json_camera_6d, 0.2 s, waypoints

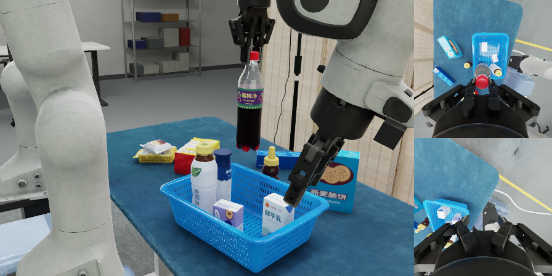R 141 72 594, -29 83 48, -55 27 -79, 72. L 103 -192 942, -2 95 32, -74 20 -64, 29. Camera 552, 1 -95 -33
{"right": {"position": [0.141, 0.072, 0.594], "rotation": [0.788, 0.489, -0.375, -0.545, 0.270, -0.793], "gripper": 0.072}, "left": {"position": [0.103, -0.192, 0.942], "rotation": [0.672, 0.247, -0.699, -0.741, 0.200, -0.642], "gripper": 0.029}}

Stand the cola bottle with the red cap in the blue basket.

{"right": {"position": [0.141, 0.073, 0.593], "rotation": [0.785, 0.495, -0.373, -0.546, 0.269, -0.793], "gripper": 0.072}, "left": {"position": [0.111, -0.167, 0.929], "rotation": [0.717, 0.229, -0.658, -0.697, 0.221, -0.682], "gripper": 0.000}}
